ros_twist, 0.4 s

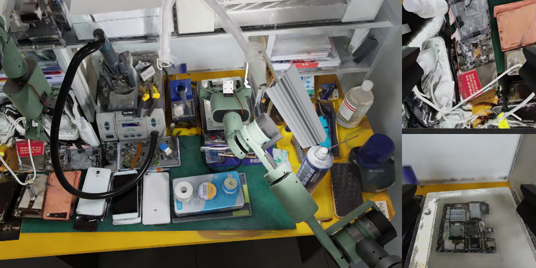R 702 -46 119, 90 14 -42, 14 -99 -1, 74. L 457 378 193, 2 2 -100, -100 8 -2, 73. Camera 12 -50 941, 52 6 -85, 11 -99 0

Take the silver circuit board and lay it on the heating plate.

finished: true
